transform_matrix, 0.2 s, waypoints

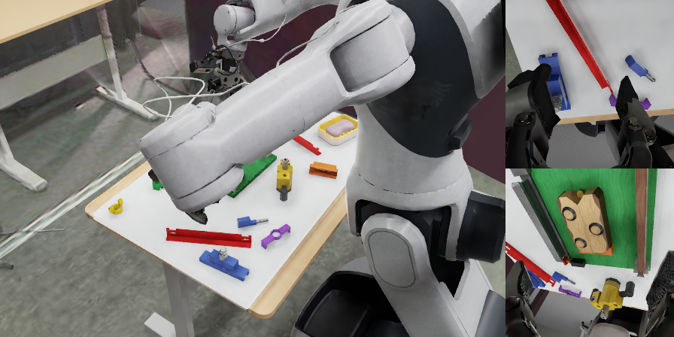R 509 -70 146, 0 33 -94, -26 -91 -32, 110. L 308 259 114, 8 -11 -99, 1 -99 11, 55. Camera -219 846 883, 43 -64 -64, -83 -56 0
right matrix: 0.967 -0.256 0.005 0.509 -0.244 -0.913 0.328 -0.070 -0.080 -0.318 -0.945 0.146; gripper: 0.110
left matrix: 0.996 0.013 0.083 0.308 0.022 -0.994 -0.107 0.259 0.081 0.108 -0.991 0.114; gripper: 0.055

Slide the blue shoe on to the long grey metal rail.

right matrix: 0.969 -0.249 -0.001 0.509 -0.235 -0.914 0.331 -0.071 -0.083 -0.320 -0.944 0.146
left matrix: 0.998 0.050 0.046 0.280 0.053 -0.997 -0.059 0.277 0.043 0.061 -0.997 0.096; gripper: 0.054
